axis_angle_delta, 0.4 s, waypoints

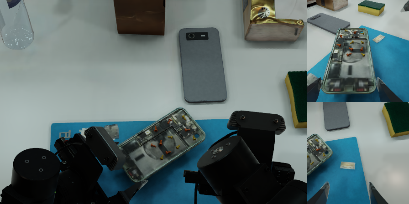R 295 -146 106, 63 -6 -77, -13 -99 -3, 54. L 319 25 46, 52 -75 -41, -82 -57 0, 73. Camera 3 0 860, 47 -2 -88, -1 -100 2

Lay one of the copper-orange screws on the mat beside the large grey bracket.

right position: 1.0 4.4 -2.0; rotation: 0.08 1.00 -0.04 14.8; gripper: 3.6
left position: -4.1 2.5 -1.3; rotation: 0.01 0.02 -1.00 10.0; gripper: 6.1
